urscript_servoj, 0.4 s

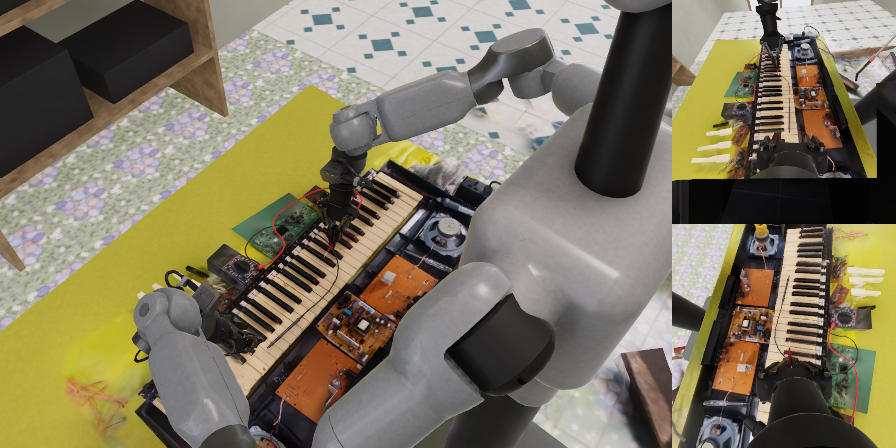R joints 3 57 -65 70 13 -19 -58, 489 -78 103, -8 27 -96, 97 25 -1, 7. L joints 36 -39 9 -83 1 9 69, 428 223 154, 2 -54 -84, -100 -3 0, 45. Camera -98 551 1224, 43 -47 -77, -74 -68 0
servoj([0.0533, 0.9963, -1.1304, 1.2265, 0.2288, -0.3268, -1.0087]) # right
rq_move(235) # right
servoj([0.6243, -0.6860, 0.1503, -1.4525, 0.0227, 0.1650, 1.2126]) # left
rq_move(128) # left

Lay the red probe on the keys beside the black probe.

servoj([-0.0250, 1.0393, -1.0817, 1.3154, 0.2863, -0.5584, -0.8694]) # right
rq_move(255) # right
rq_move(127) # left
